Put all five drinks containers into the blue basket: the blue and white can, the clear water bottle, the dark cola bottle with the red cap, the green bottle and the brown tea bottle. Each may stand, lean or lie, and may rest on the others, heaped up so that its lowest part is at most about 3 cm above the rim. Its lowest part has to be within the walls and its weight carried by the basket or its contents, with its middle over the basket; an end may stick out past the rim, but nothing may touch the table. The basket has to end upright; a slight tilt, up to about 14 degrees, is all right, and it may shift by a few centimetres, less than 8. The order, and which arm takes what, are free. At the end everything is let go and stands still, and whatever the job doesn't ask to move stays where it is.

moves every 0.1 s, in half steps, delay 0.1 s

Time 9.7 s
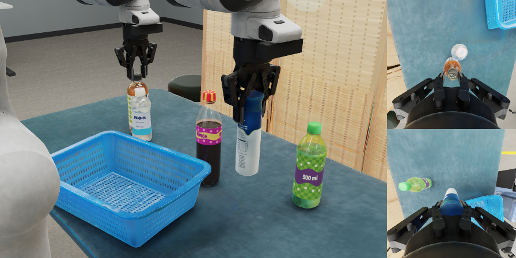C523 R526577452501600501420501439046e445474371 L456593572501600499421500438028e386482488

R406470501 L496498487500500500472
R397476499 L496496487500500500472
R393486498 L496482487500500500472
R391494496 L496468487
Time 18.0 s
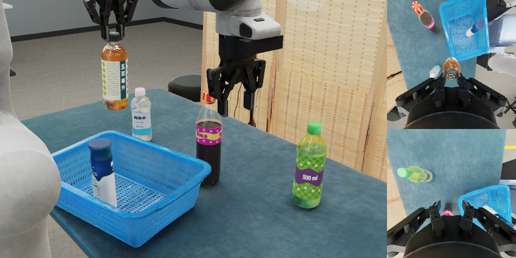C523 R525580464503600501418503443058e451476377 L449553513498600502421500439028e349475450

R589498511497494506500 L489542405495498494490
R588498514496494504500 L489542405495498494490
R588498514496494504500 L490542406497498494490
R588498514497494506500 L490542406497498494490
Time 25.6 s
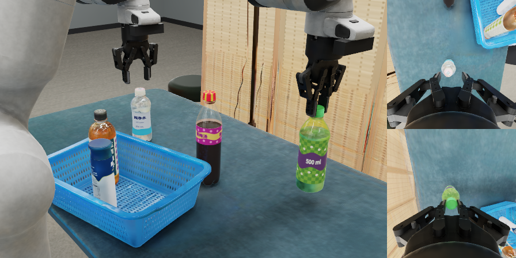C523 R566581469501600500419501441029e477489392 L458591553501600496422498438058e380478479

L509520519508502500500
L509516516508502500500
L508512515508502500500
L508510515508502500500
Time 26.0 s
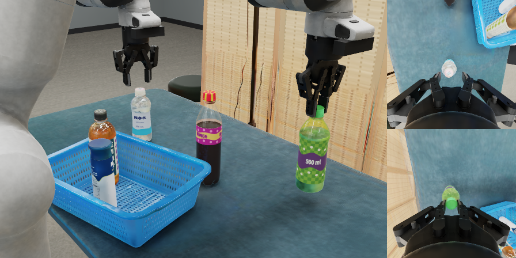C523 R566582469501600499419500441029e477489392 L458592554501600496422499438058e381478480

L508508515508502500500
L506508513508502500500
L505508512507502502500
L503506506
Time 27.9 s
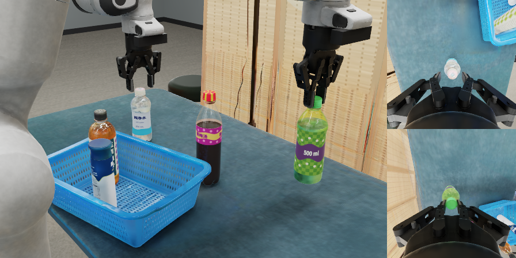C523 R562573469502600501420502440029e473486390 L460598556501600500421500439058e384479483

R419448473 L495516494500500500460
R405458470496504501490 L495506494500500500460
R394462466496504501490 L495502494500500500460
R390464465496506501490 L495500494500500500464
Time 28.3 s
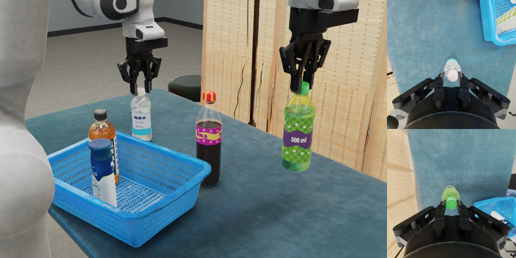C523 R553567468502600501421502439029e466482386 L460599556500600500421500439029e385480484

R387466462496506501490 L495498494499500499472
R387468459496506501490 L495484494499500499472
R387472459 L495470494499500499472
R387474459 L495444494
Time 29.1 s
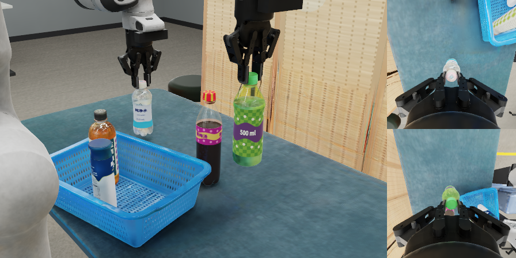C523 R525561462501600499421500439029e446474373 L461592556502600501421502439028e383479481

R390482456 L491476490
R392484455 L491484490
R393484456 L492484491
R393486456 L493484493
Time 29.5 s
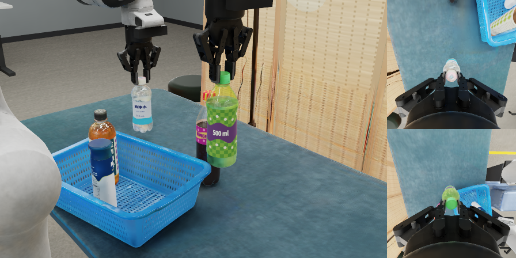C523 R510560458501600499421500439029e436474366 L460591556501600500421501439028e382478480

R393486456 L496484496
R395486455 L497488497
R396486457 L500494500
R397488455
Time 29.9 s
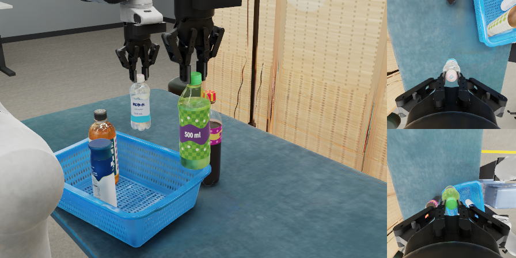C523 R496559454500600499421500439029e427474358 L459589555501600500421500439028e381478480

R397488455 L500504500
R397494455 L500504500
R400500455 L501504501
R407518457 L501504501
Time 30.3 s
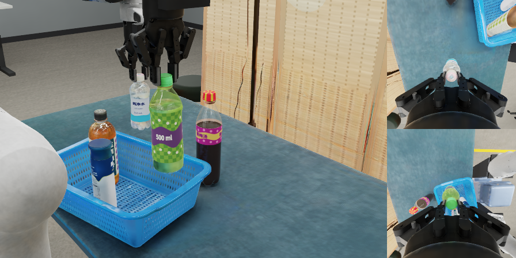C523 R484559450501600499421500439029e419476351 L459588555501600500421500439028e381478479

R414534459 L501504501
R430556464 L501504501
R445570472 L501504501
R464578481504504499490 L501504501
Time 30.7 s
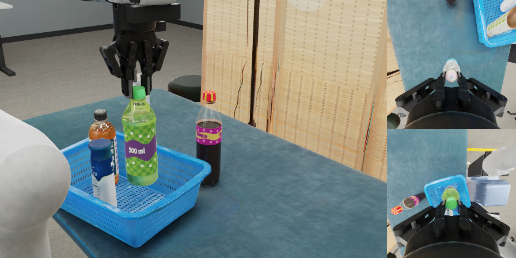C523 R471567445500600497420498439029e413480344 L460589555501600499421500439028e381478479

R475580487504504499490 L501504501
R483574494504504499490
R487568498504504499490
R490558504
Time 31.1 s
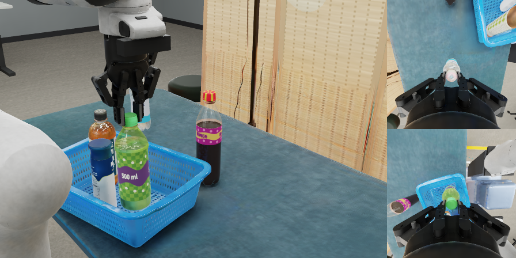C523 R469579443501600498420500440029e413480343 L459589555501600499421500439028e381478480

R491552505
R491542508
R491536508
R491530511
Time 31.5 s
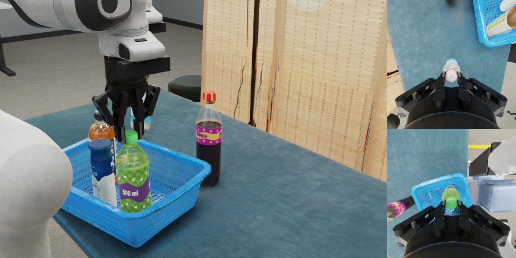C523 R469587442501600498420500440029e414479345 L459589555501600499421500439028e381478480

R491526511
R490518509
R490514509
R490514509
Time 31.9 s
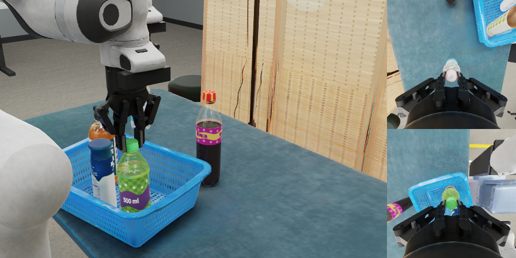C523 R469590442501600499420500440029e415478347 L460589555501600499421500439028e381478480

R488514508
R488516508
R488516505
R488514505
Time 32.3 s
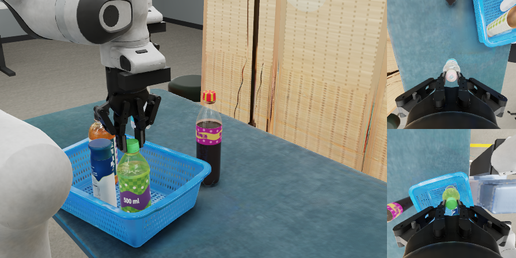C523 R469590443501600499420501440029e416478347 L460589555501600499421500439028e381478480

R493512507501504501530
R497510508501504501530
R497510508501504501529
R494512505500502503521
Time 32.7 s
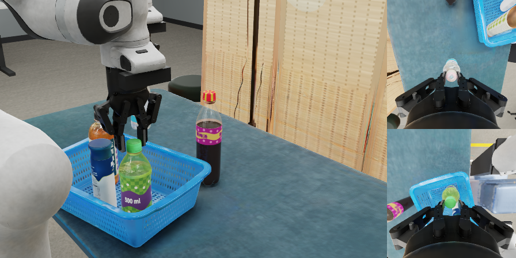C523 R469590443502600500420501440042e416478347 L460589555501600499421500439028e381478480

R494510503499502501512
R494510503
R494510503
R494510503
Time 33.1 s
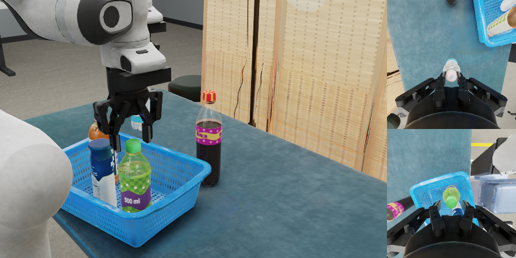C523 R469590443502600500420501440058e416478348 L460589555501600499421500439028e381478480

R494510503
R494506503
R496504501
hold
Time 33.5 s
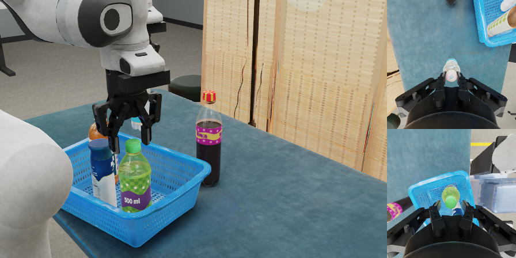C523 R468592444501600499420500441058e417477349 L460589555501600499421500439028e381478480

hold
R503496497
R504496499
R503498497
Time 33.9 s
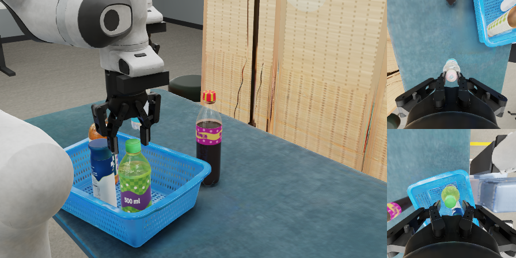C523 R468592444501600499419500441058e417477349 L460589555501600499421500439028e381478480

hold
hold
hold
R506476495 L499476496
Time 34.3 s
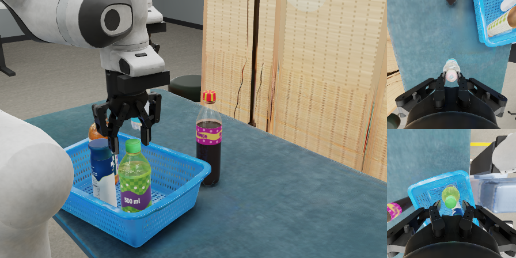C523 R469592444501600499420500441058e417477348 L460589555501600499421500439028e381478480

R512456489 L502454493
R527444473 L504434472
R537438458 L505418449
R532452458 L500430446
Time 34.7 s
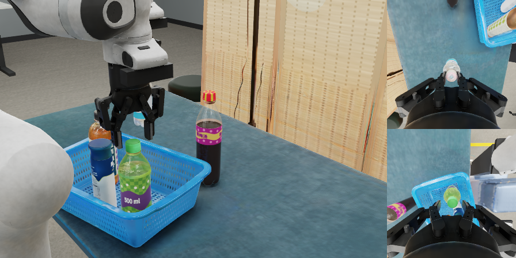C523 R472586442502600500419501442058e416478346 L462584554502600500420502440028e380477478

R541458450 L502438431
R548464440 L501448421498496504490
R559466434 L502458404498496504490
R564466428 L501464394498496504490
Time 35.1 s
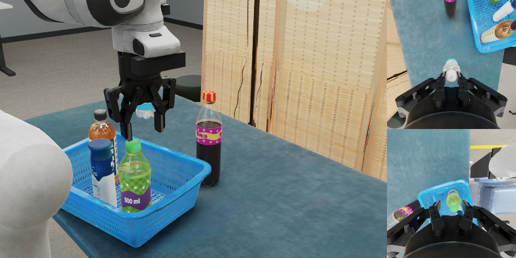C523 R479581436502600500419502442058e413480341 L465576546503600500420503440028e376475473

R563466427 L496470388498496504490
R562466425 L490472388498496504490
R560464427 L486472389498494504490
R560464429 L481472390498494504490
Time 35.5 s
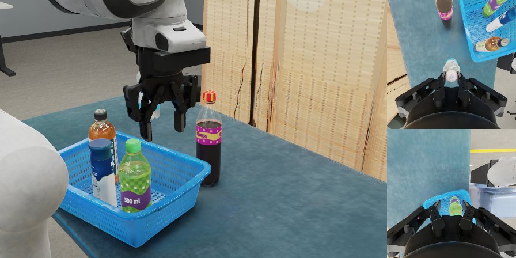C523 R489577427502600500419502442058e411482339 L468572532503600500420502440028e372474467

R561462431 L480472391498494504490
R561464431 L480474391498496504490
R560464432 L478476393
R557466432 L476476393
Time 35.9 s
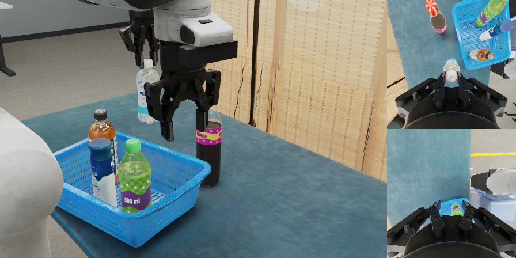C523 R497573419503600500419502442058e410482339 L470569520502600500420502440028e368474463

R550468439 L474478394500494503490
R545470446 L473480392500494503490
R538474452498496504506 L471484394500494503490
R533478456497496506506 L470486395501496504490
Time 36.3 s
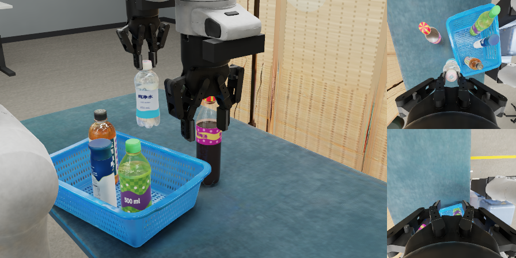C523 R506568410503600501419503442061e409482339 L470566503503600499420502440028e363473457

R530482462497496506510 L467492395501496504490
R526484466497496506507 L465496396501494504490
R523488471496496504511 L464504398500494503490
R521488473496496504507 L462510402500494503490
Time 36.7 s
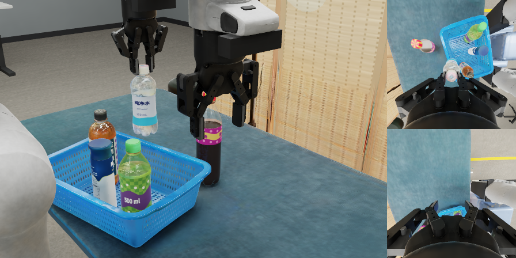C523 R511566406503600501418503442074e410482340 L470565488502600499420502441028e358474453

R515494478496496504511 L462526410500494503490
R509500481497496506507 L462540419500494503490
R505502485497496506500 L467562443
R504500486497496506500 L475578463
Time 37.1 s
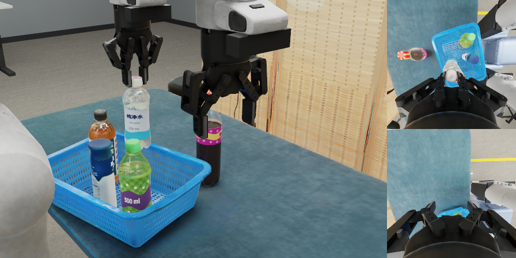C523 R512566404503600501418503442085e410482340 L467570476500600498420499440028e355474450

R502498487497496506500 L480588483
R502496490 L483592491
R502496490 L487588495
R501496489 L492582494
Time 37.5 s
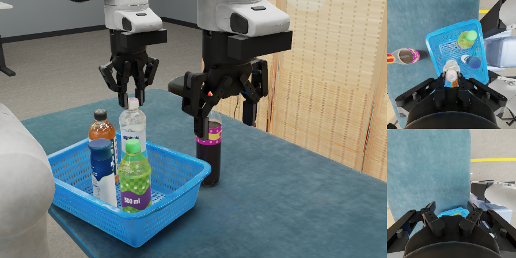C523 R513566404502600500419502442085e411481341 L466581474501600499420500440028e357474451

R500496492 L492570494
R500498494 L495560494
L493552495
R498500504 L493546495
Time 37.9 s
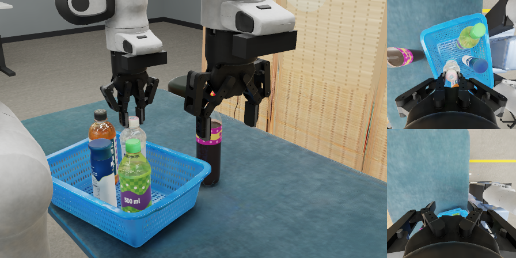C523 R513566402501600499419500441085e411481342 L465591474501600498420500440028e362474453

R497500506 L492532497
R497500506 L490526498
R496500504 L492524500
R497500503 L492524500
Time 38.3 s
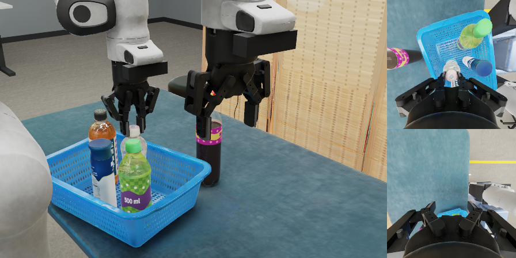C523 R513566403501600499420500440085e411481342 L466596474501600497420499439028e365474455

L492526500
L490524501
L490520501
L490518501506498500490
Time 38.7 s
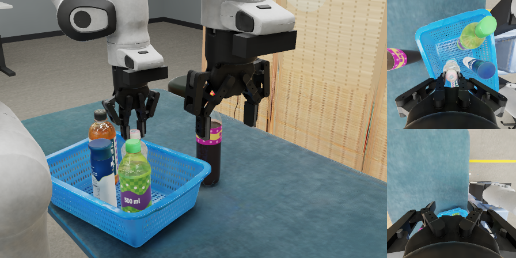C523 R513566403500600499420500441085e411481342 L466598473501600497421499439028e367474455

L489512502506498500490
L489510502507498502490
L487508506506498503530
L485506511506498503530
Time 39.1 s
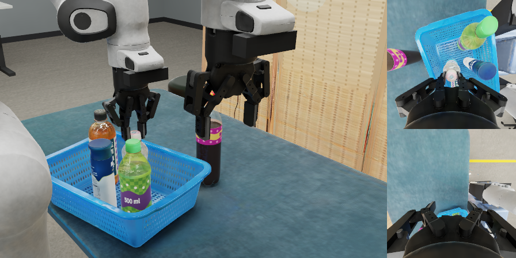C523 R513566403500600499419500441085e411481342 L466598473502600497421500439028e367474455

L485506511506498503530
L485506511506498503522
L485506511506498503513
L485506511506498503500
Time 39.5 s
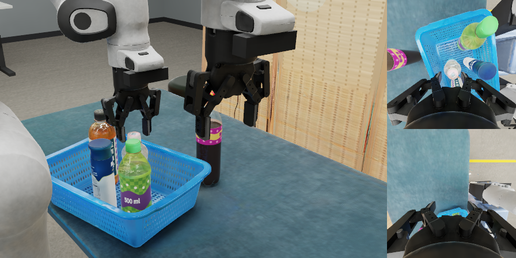C523 R513566403500600499419500441085e411481342 L466598473502600497421500439056e367474455

L487506509
L487506506
L487506504
L490504501
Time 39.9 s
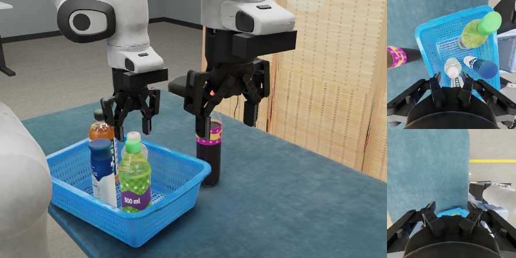C523 R513566403500600499419500441085e411481342 L465599474501600499421500438058e367474455

L494502500
hold
hold
hold
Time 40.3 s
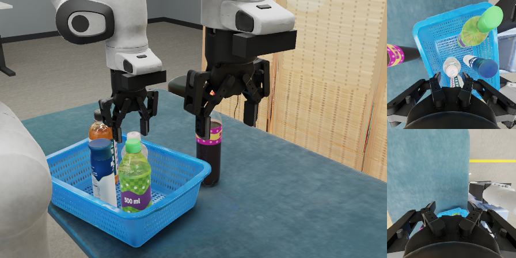C523 R513566403500600499419500441085e411481342 L464599475500600500421500438058e367474455

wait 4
L501476499
L504452499
L514416504
L522388507
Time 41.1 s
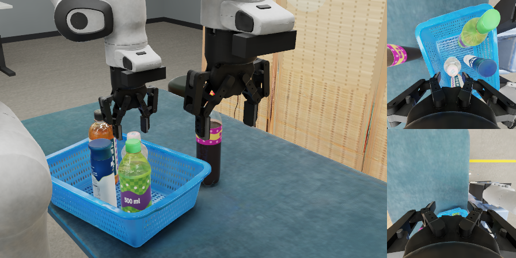C523 R513566403500600499419500441085e411481342 L465596475501600501421501438058e364474454

L543380512
L559384517
L570410523
L578434529496504504500
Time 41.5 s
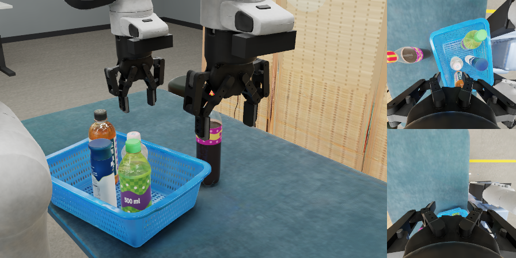C523 R513566403500600499419500441085e411481342 L470580477503600502422504438058e360474453

L585460534495504507500
L592478539494502508500
L597490539494502508500
L601494540494500508500
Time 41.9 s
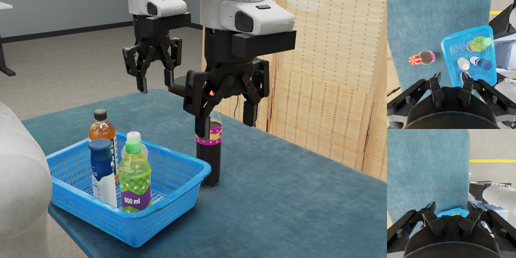C523 R513566403500600499419500441085e411481342 L480572481505600502421505439058e366474456

L602494538494500508500
L600494536494500508500
L593496534494500508500
L585496531494500508500
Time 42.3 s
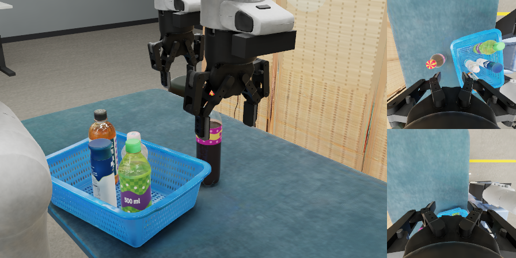C523 R513566403500600499419500441085e411481342 L493571486504600502421504439058e377475463

L561500523495500507500
L554500521495500507500
L547502519495500507500
L539500516495500507500
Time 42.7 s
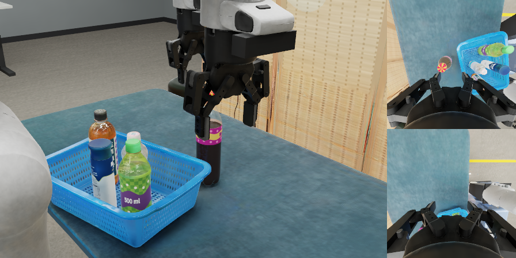C523 R513566403500600499419500441085e411481342 L502571490503600502421504439058e386477467

L538502515495500507500
L533504513497500506500
L531506513496500504500
L525510510496500504500
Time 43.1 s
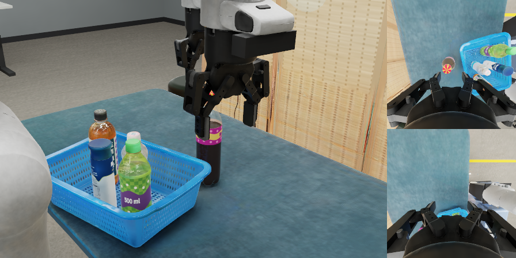C523 R513566403500600499419500441085e411481342 L505571491503600501421503439058e389479469

L524512508496500504500
L521512508497500506500
L518514508
L515516505
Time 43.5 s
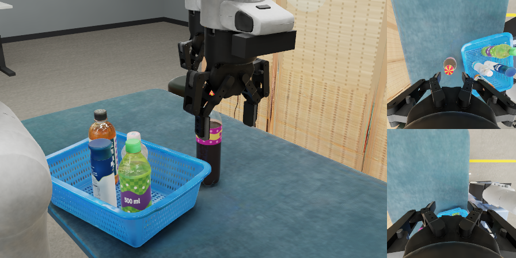C523 R513566403500600499419500441085e411481342 L507573492502600501421503439058e391479470

L514512504
L514508504
L514504504
L515502502
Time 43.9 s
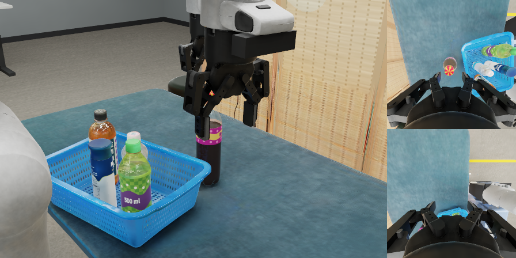C523 R513566403500600499419500441085e411481342 L507574492502600501421502439058e392480471

L515502502
L513502502
L507502502
hold
